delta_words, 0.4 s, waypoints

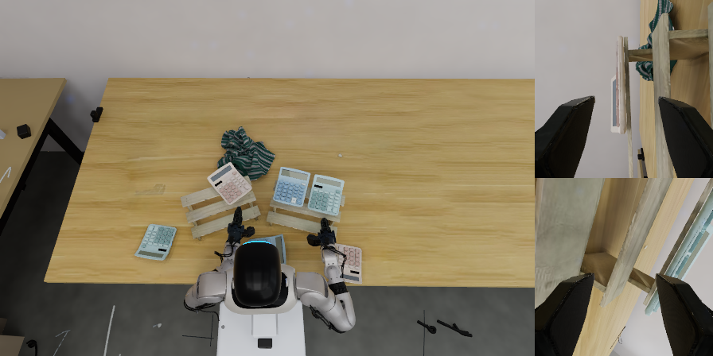R 225 1091 437, 8 47 88, -25 -84 48, 45. L -113 1073 486, 12 3 99, -5 100 -2, 46. Camera 1192, 0 86 51, 100 0 0

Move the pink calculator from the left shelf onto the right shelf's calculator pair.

R right 5 near 1 tipnear 2 tipright 1 open 1 L left 8 up 12 near 2 tipaway 1 ccw 5 tipright 3 open 1
